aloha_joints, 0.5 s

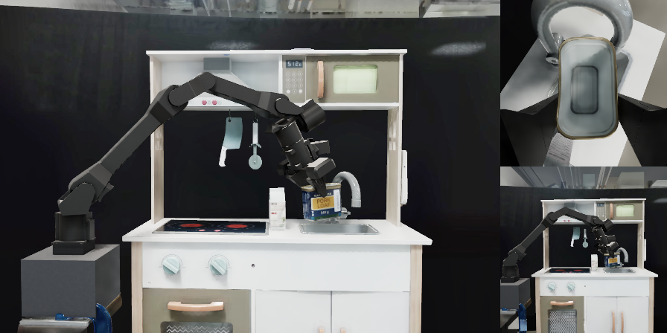R joints 26 134 119 -45 -1 -1, 511 257 93, 44 23 -87, 46 -89 0, 53. Camera 386 -881 203, -4 100 -4, 100 4 0
[0.462, 2.335, 2.070, -0.792, -0.015, -0.014, 0.62]

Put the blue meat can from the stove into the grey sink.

[0.450, 2.397, 2.090, -0.747, -0.031, -0.027, 0.14]
